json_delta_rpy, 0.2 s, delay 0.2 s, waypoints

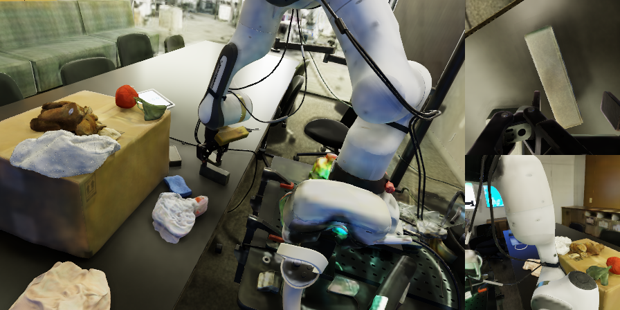R 440 -245 75, -2 -1 -100, 52 86 -2, 67. Camera 177 666 688, 17 -84 -51, -94 -29 16

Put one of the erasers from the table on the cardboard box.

{"arm": {"position": {"x": 0.9, "y": 0.5, "z": 3.4}, "rotation": {"roll": 0.5, "pitch": -0.5, "yaw": 2.2}, "grip": 0.75}}
